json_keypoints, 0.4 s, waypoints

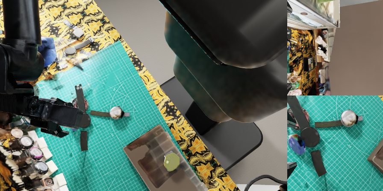R 317 -192 72, -24 13 -96, 75 66 -9, 61. L 262 234 294, 96 -13 -23, -14 -99 -1, 107. Camera 227 83 830, -18 -26 -95, -82 58 0
{"right": {"points": [344.8, -207.8, 187.3, 286.4, -219.0, 75.5, 346.7, -165.6, 67.9]}, "left": {"points": [146.3, 249.8, 322.4, 253.1, 171.2, 293.6, 270.8, 296.5, 295.3]}}

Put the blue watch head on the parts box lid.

{"right": {"points": [365.9, -206.1, 169.8, 304.4, -231.2, 61.8, 336.4, -156.6, 56.9]}}
